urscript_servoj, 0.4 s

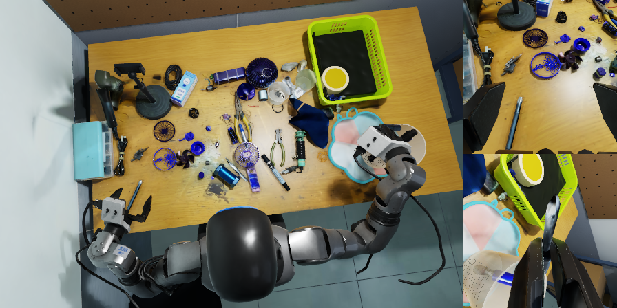R joints 1 -61 -52 -15 -15 22 76, 252 -392 244, 77 -15 -63, 51 -47 72, 7. L joints 15 40 73 -48 -11 75 -82, 164 278 171, 76 -32 -56, -36 -93 4, 82. Camera 120 17 941, 16 -2 -99, -13 -99 0
servoj([0.0100, -1.0650, -0.9094, -0.2624, -0.2692, 0.3849, 1.3236]) # right
rq_move(234) # right
servoj([0.2647, 0.6948, 1.2723, -0.8376, -0.1974, 1.3047, -1.4329]) # left
rq_move(0) # left

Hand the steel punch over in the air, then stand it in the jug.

servoj([-0.0276, -1.1440, -0.9862, -0.1619, -0.2202, 0.6838, 1.3688]) # right
rq_move(255) # right
